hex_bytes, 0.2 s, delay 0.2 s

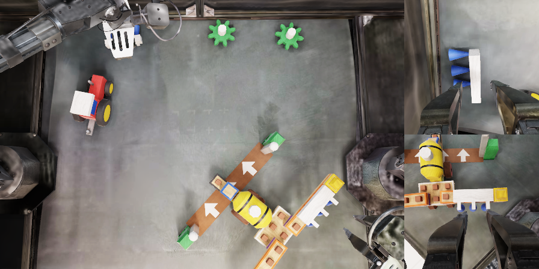R 280 631 -94, -37 86 35, 68 -1 73, 22. L -195 783 343, -3 99 13, 15 13 -98, 38. Camera 861, 0 99 12, 100 1 0

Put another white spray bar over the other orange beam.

800800800800800800A448048018798068097F26AE
